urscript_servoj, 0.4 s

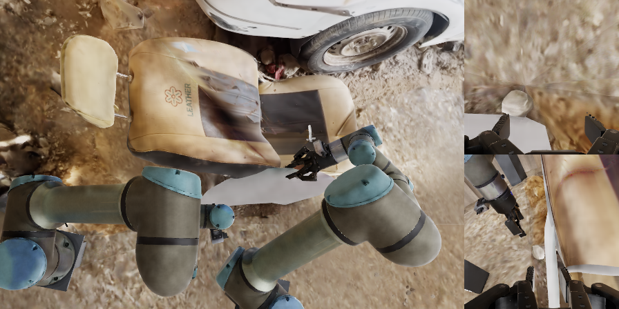R joints 59 -54 102 -94 -74 45, 448 -356 344, -43 60 -68, 90 26 -35, 33. L joints 11 -39 119 -170 -89 -104, 227 -123 158, 1 3 -100, -42 91 2, 88. Camera 145 37 1481, 26 -14 -95, 22 -95 20
servoj([1.0268, -0.9413, 1.7860, -1.6366, -1.2854, 0.7827]) # right
rq_move(158) # right
servoj([0.1907, -0.6798, 2.0821, -2.9623, -1.5572, -1.8071]) # left
rq_move(0) # left

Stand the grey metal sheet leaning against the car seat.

servoj([0.9905, -0.9620, 1.6009, -1.4252, -1.3108, 0.7552]) # right
rq_move(157) # right
